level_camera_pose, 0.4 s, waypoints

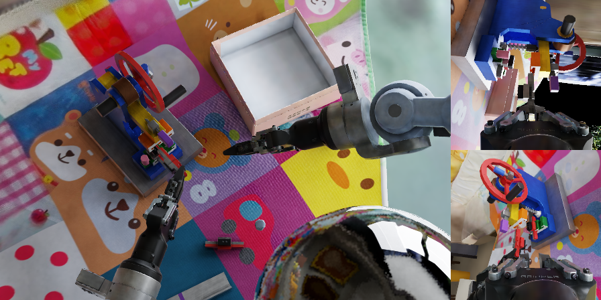R 10 966 402, -85 53 0, 49 80 35, 17. L -75 988 373, 32 5 95, -6 -100 7, 10. Camera 1113, 0 92 39, 100 0 0
R503741351415553500549580535017 L481747343532505595494400507010

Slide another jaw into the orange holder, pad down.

R503741351415553500549580535016 L480747344530503595493400506000
